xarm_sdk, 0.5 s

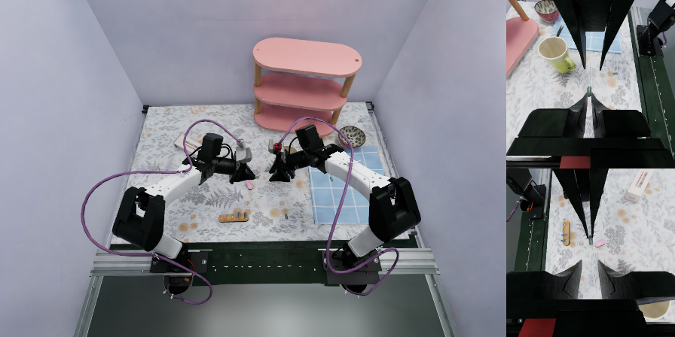R 273 -28 148, -1 87 -49, 100 -3 -9, 31. L 275 40 140, 5 -93 -37, -100 -7 4, 6. Camera -177 29 949, 51 1 -86, 0 -100 -1
right.set_servo_cartesian([273.3, -28.0, 148.0, -169.6, -60.2, 79.0])
right.set_gripper_position(290)
left.set_servo_cartesian([275.4, 40.0, 140.1, 173.7, -68.0, -80.2])
left.set_gripper_position(60)

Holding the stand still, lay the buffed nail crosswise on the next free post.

right.set_servo_cartesian([262.9, -1.0, 137.2, -165.8, -50.3, 54.1])
right.set_gripper_position(491)
left.set_servo_cartesian([240.3, 75.6, 143.3, 178.4, -69.3, -59.8])
left.set_gripper_position(15)
